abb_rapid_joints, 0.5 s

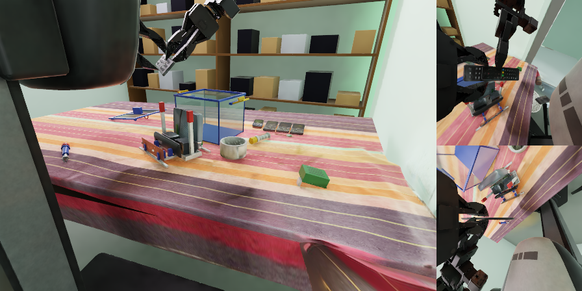R joints 50 -126 -49 -119 41 -53 -8, 268 -64 308, -26 66 -70, -51 53 68, 8. L joints 60 120 49 -141 9 0 -21, 288 -23 299, 4 -76 -65, -37 59 -72, 47. Camera -361 -415 321, 88 28 -38, 31 -95 0
T_ROB_R: MoveAbsJ [50.1,-125.8,-48.9,-118.6,40.9,-52.7,-8.1], vmax, fine, tool0;
T_ROB_R: g_MoveTo 8.3;
T_ROB_L: MoveAbsJ [60.1,119.8,48.9,-140.9,9.3,0.0,-20.8], vmax, fine, tool0;
T_ROB_L: g_MoveTo 46.8;

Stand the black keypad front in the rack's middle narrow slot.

T_ROB_R: MoveAbsJ [50.0,-125.9,-48.9,-118.8,40.7,-52.6,-8.2], vmax, fine, tool0;
T_ROB_R: g_MoveTo 0.0;
T_ROB_L: MoveAbsJ [60.2,119.5,48.7,-141.1,8.8,0.1,-20.2], vmax, fine, tool0;
T_ROB_L: g_MoveTo 64.1;
